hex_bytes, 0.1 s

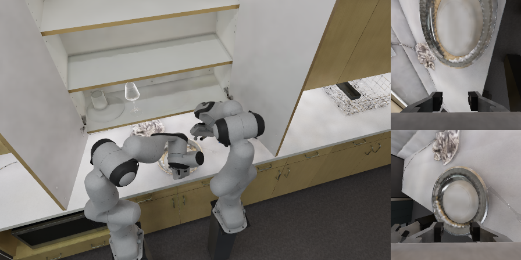R 21 1344 1069, -52 82 -25, 71 58 40, 39. L -149 1335 883, -61 70 37, 15 56 -81, 39. Camera 1541, 0 76 65, 100 0 0

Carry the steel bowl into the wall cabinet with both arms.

8028AD8947C28938257AD8EF8AA8597FA8C68147DF
